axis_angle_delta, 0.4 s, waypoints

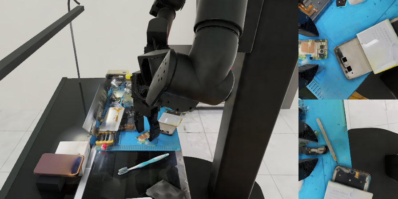R 161 -85 22, 0 -7 -100, 4 100 -7, 31. L 184 125 19, 0 0 -100, -73 68 0, 56. Camera 117 812 611, 7 -84 -54, -100 -9 0

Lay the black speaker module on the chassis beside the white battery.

right position: 0.1 0.1 -0.3; rotation: 0.71 -0.35 -0.62 0.4; gripper: 3.0
left position: -0.1 -0.2 -0.5; rotation: -0.57 0.61 -0.55 0.3; gripper: 5.7
